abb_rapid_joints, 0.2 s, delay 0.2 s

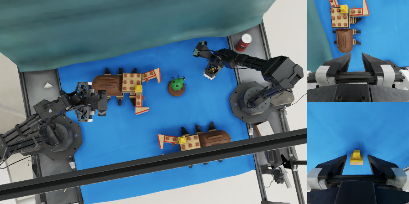R joints -56 -3 51 1 39 -4, 200 -324 22, 1 -1 -100, 71 -71 1, 54. L joints 22 -35 29 -1 74 35, 86 240 270, 16 -32 -93, -96 18 -23, 26. Camera -193 47 1399, 20 -3 -98, -18 -98 0
T_ROB_R: MoveAbsJ [-56.3,-2.7,50.7,1.0,39.2,-3.7], vmax, fine, tool0;
T_ROB_R: g_MoveTo 54.3;
T_ROB_L: MoveAbsJ [22.3,-35.0,29.2,-0.8,74.3,35.2], vmax, fine, tool0;
T_ROB_L: g_MoveTo 26.0;

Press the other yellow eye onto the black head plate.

T_ROB_R: MoveAbsJ [-55.9,-1.4,51.2,1.2,38.6,-3.4], vmax, fine, tool0;
T_ROB_R: g_MoveTo 55.8;
T_ROB_L: MoveAbsJ [22.7,-34.9,29.3,-0.7,74.4,35.2], vmax, fine, tool0;
T_ROB_L: g_MoveTo 25.2;
